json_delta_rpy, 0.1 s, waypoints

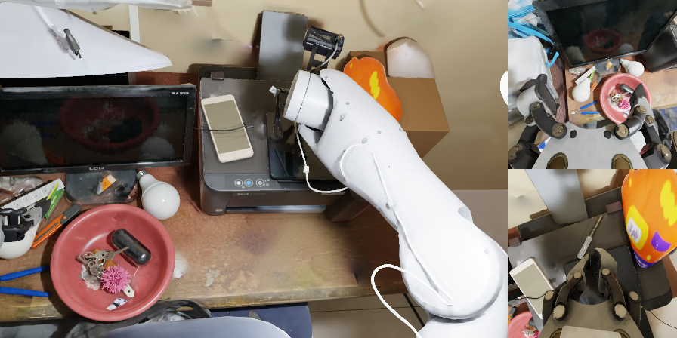R 692 -281 261, 60 -21 -77, -32 -95 1, 5. L 461 244 305, 82 -12 -56, -15 -99 -1, 121. Camera 144 5 1037, 44 -18 -88, -8 -98 16

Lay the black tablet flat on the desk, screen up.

{"right": {"position": {"x": 14.2, "y": -11.2, "z": -5.0}, "rotation": {"roll": -0.2, "pitch": -0.1, "yaw": -0.6}, "grip": 0.00}}
